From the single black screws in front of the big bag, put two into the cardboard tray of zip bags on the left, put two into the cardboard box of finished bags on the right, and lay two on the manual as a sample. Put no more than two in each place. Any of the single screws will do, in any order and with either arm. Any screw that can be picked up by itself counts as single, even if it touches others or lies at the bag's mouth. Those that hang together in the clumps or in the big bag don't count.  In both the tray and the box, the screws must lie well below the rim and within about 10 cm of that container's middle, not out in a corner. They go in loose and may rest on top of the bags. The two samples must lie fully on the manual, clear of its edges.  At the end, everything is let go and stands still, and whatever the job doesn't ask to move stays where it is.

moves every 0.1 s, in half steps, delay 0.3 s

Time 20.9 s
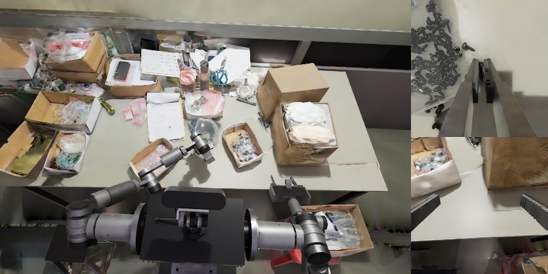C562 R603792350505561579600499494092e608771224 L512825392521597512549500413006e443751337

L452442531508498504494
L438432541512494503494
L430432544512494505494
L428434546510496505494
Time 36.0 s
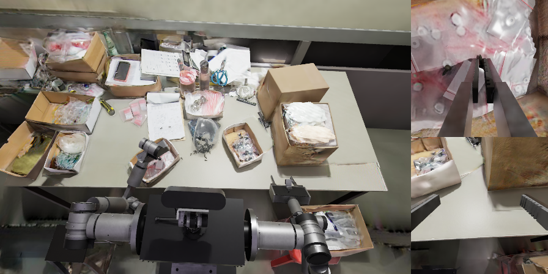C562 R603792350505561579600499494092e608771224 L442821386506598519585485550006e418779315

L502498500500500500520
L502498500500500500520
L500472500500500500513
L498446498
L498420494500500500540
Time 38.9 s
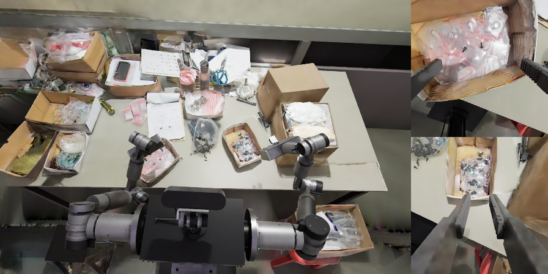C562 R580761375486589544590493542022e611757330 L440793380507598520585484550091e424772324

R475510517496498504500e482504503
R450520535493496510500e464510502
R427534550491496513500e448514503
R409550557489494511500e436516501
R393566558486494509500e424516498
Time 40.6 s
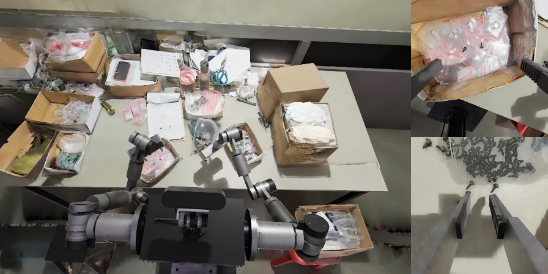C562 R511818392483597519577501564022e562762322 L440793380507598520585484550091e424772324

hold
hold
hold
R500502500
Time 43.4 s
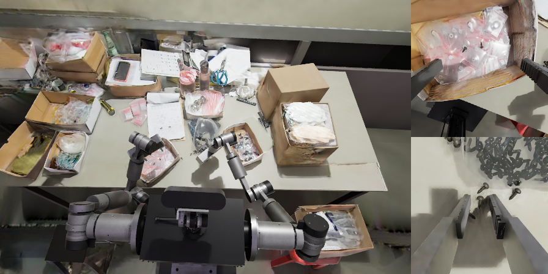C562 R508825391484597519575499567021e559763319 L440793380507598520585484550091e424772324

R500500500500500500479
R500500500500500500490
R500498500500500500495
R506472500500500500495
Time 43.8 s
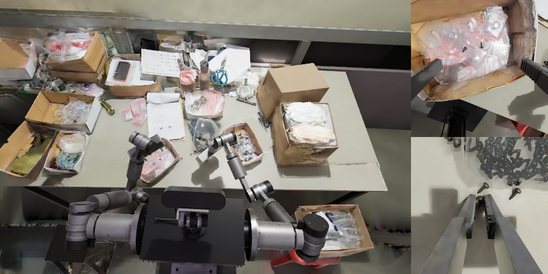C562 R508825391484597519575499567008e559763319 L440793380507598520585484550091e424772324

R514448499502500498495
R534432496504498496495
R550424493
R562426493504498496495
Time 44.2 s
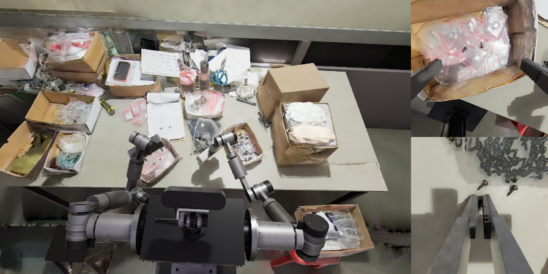C562 R509821390485597519574498567006e560763320 L440793380507598520585484550091e424772324

R568430494504498496495
R570434492504500496495
R572436492
R574438492504498496495
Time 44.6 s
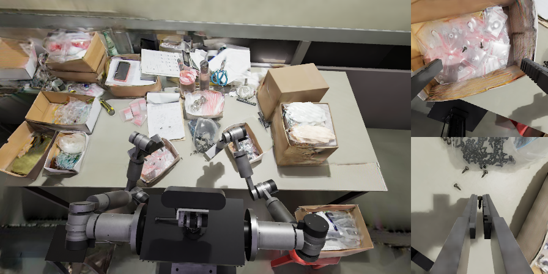C562 R521805389488597521573494568006e564763322 L440793380507598520585484550091e424772324

R576438492504498496495
R576440492504498496495
R578442492504498496495
R544468496e513492509
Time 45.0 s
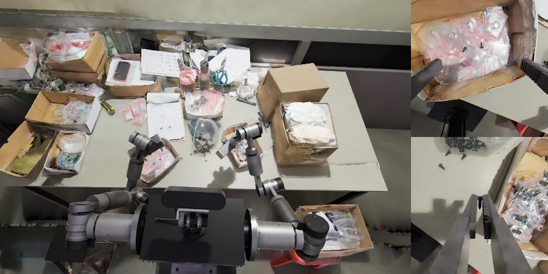C562 R536792387491597524573490568006e572762326 L440793380507598520585484550091e424772324

R510492499e494498500
hold
hold
hold
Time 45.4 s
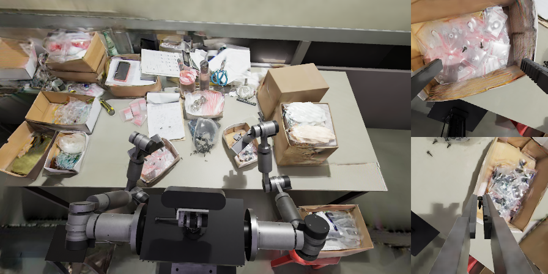C562 R549782386492596526572488568006e577760329 L440793380507598520585484550091e424772324

R500504508e498500498
R504520530502502502495e494506492
R511540554502504506495e487510487
R521560565502504506495e483514481
R530580567502504502495e481516477
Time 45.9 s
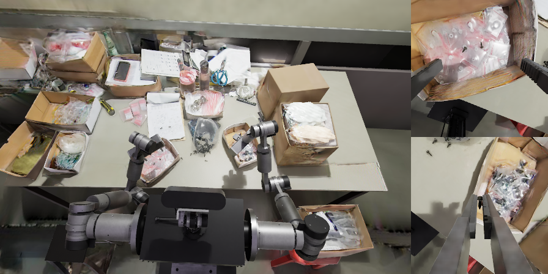C562 R549783387492596526572488568006e576761328 L440793380507598520585484550091e424772324

R537598558502502498495e481516477
R538606544500498494495e483516477
R534602528500496492495e485512479
R525582515500496494495e487510483
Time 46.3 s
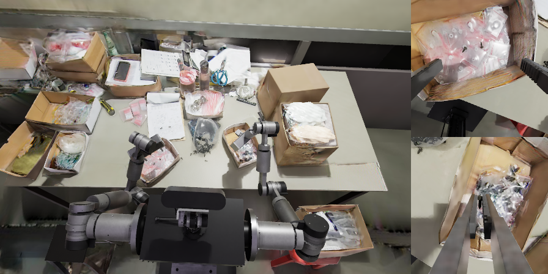C562 R554798401491595528574488567006e573763325 L440793380507598520585484550091e424772324

R516550505e491504490
R504518502e496500498
hold
hold
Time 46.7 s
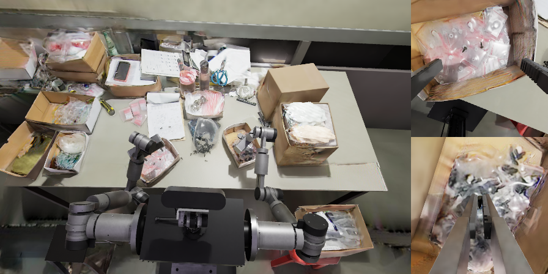C562 R561817407494596528571484569006e570766320 L440793380507598520585484550091e424772324

hold
hold
R500498500500498498515
R500498500500498498515
R500472498498496502508
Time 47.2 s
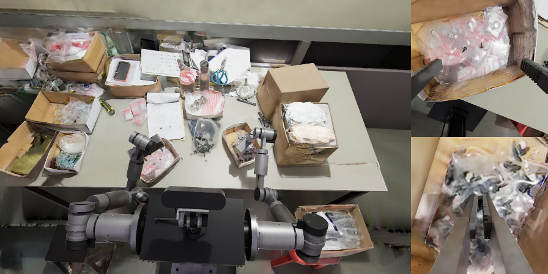C562 R561819407494596528571484569006e570766320 L440793380507598520585484550091e424772324

R498444498496492502500
R492424494496484502500
R485410487494476504500
R479410477494476504500
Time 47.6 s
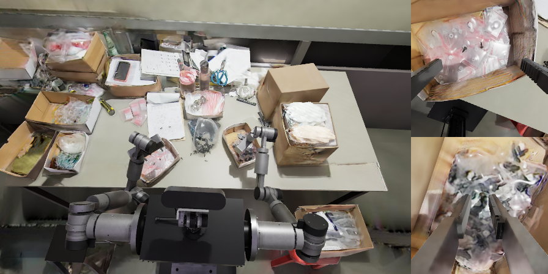C562 R561815406494596526569485571020e570765322 L440793380507598520585484550091e424772324

R472414471494476502500
R462424462494474502500
R456430454494476504500
R474462471496486502500
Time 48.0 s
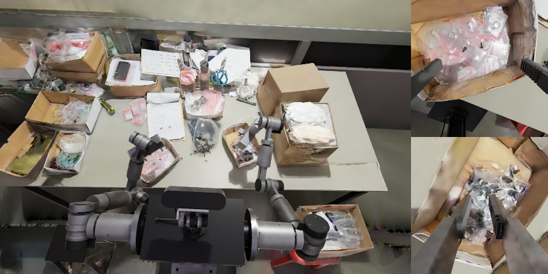C562 R557796403487597520557491582020e570758328 L440793380507598520585484550091e424772324

R494492494
hold
hold
hold
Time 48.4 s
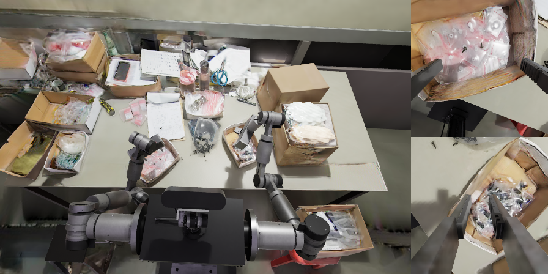C562 R550785396482597515546495589020e568753331 L440793380507598520585484550091e424772324

R484514501e496504496
R436556501500492498500e483516483
R381602492498484498500e468528466
R346632472496482502500e462532456
R339638450496484506500e461534452
R363620439494488506500e468526458
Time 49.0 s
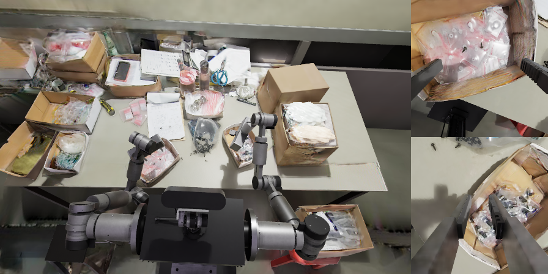C562 R541794396483598514542495591020e566756329 L440793380507598520585484550091e424772324

R413576454494494504500e479514473
R469526482e491504490
R494502496
hold
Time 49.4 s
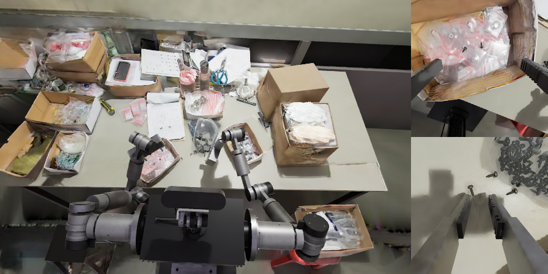C562 R510821386478597508533499595020e559762320 L440793380507598520585484550091e424772324

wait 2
R500504502502498498500
R502510504
R502514502
R500516500
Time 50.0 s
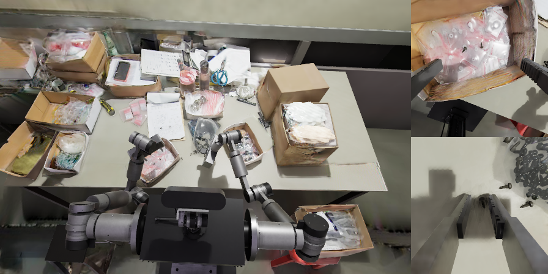C562 R507822385477597508532500595020e557762319 L440793380507598520585484550091e424772324

R500510500500500500480
R500506500500500500480
R500502500500500500491
R500498500500500500495
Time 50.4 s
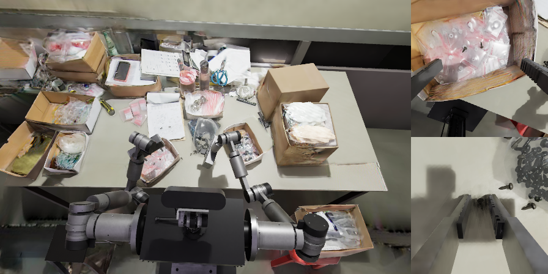C562 R507825385477597508532499595015e558762319 L440793380507598520585484550091e424772324

R514478507502500500495
R527456515504502500495
R544442528508506498495
R556434535510508495495
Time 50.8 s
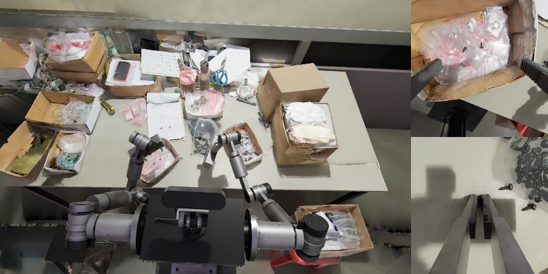C562 R508824386477597509532499595007e558762319 L440793380507598520585484550091e424772324

R562436539510510497495
R564438541512510497495
R566438541512508495495
R566440541510508495495
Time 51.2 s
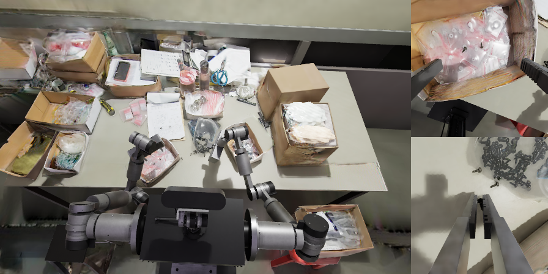C562 R518812392480597515536493593007e562762322 L440793380507598520585484550091e424772324

R566440541512510497495
R566440541512510497495
R566442541510508497495
R568440542512508497495
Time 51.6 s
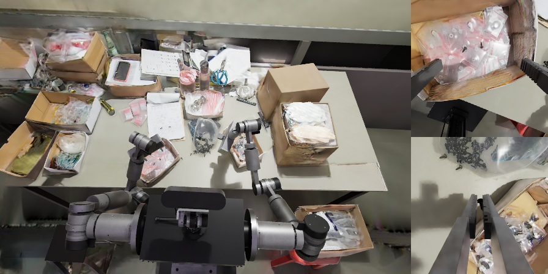C562 R532799400484596525542484589007e567760326 L440793380507598520585484550091e424772324

R539466524506506498495
R508492506e494496502
hold
hold
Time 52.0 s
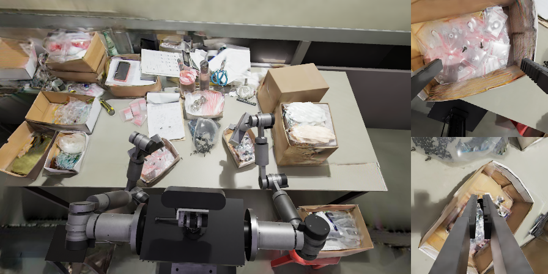C562 R546786409488593533547476585007e573756331 L440793380507598520585484550091e424772324

hold
hold
R504514506502500500495e508508496
R515546521506502498495e527524489
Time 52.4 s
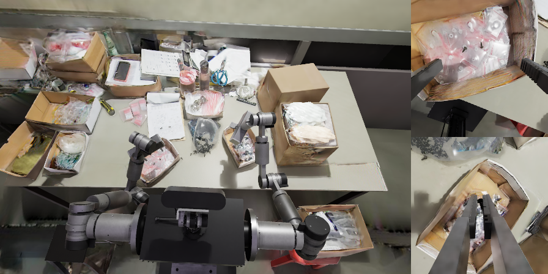C562 R547786409488593533548476585007e574756331 L440793380507598520585484550091e424772324

R530586530508504496495e547536480
R542612530506506498495e561544473
R545622520504506500495e562544469
R542608508504506500495e554538467
R530570500e537524478
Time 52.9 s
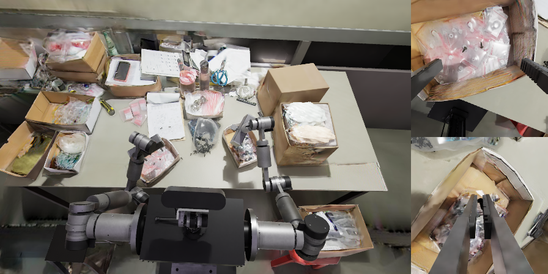C562 R551799414490592538549471583007e580761328 L440793380507598520585484550091e424772324

R512526499e516508491
R502504500
hold
hold
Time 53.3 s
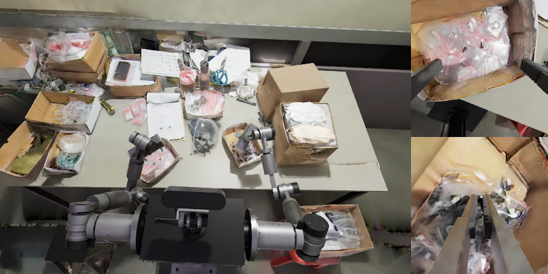C562 R558818416492592539551470580007e589768323 L440793380507598520585484550091e424772324

hold
R500498500500500500521
R500498500500500500521
R500472500500500500513
R500444498
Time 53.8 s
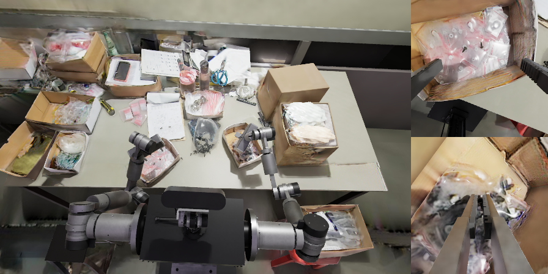C562 R558818416492591540551470580010e590768323 L440793380507598520585484550091e424772324

R502420494500500500540
R503406486500500500540
R507408472502500500540
R510416457500500500540
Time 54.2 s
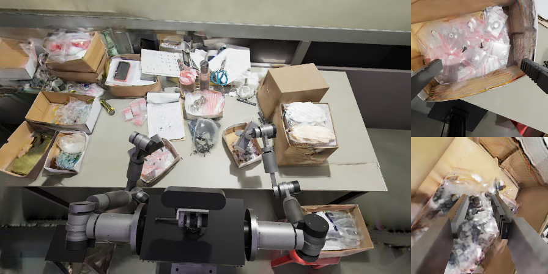C562 R558810415492592539551470581032e590766325 L440793380507598520585484550091e424772324

R507456474500500500528
R504490494500500500515
hold
hold
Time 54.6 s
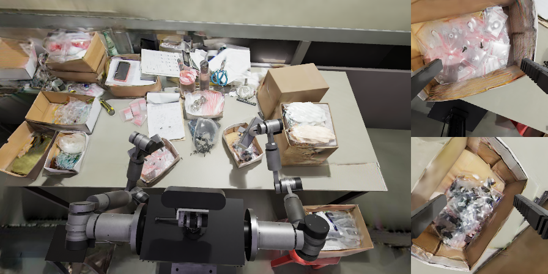C562 R559792409492591540551470580083e591763329 L440793380507598520585484550091e424772324

hold
hold
hold
hold
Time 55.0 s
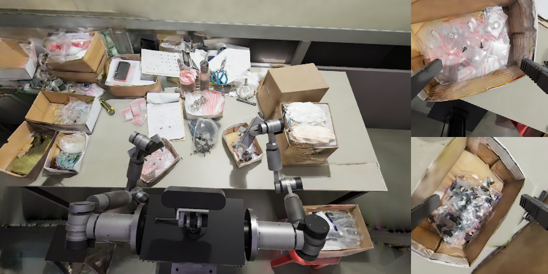C562 R559791409492591540551470580092e591762329 L440793380507598520585484550091e424772324

hold
hold
hold
hold
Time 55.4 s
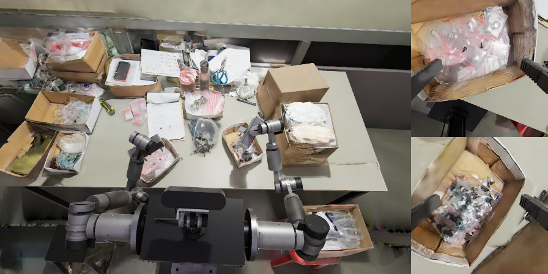C562 R559791408492591540551470580092e591762329 L440793380507598520585484550091e424772324

hold
hold
hold
hold
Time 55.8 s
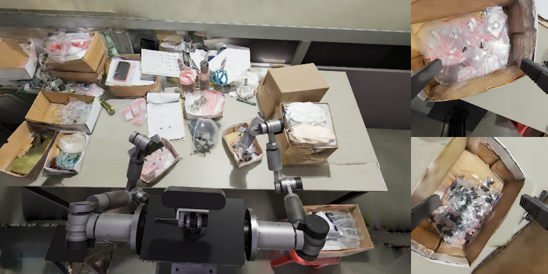C562 R559791408492591540551470580092e591762329 L440793380507598520585484550091e424772324

done
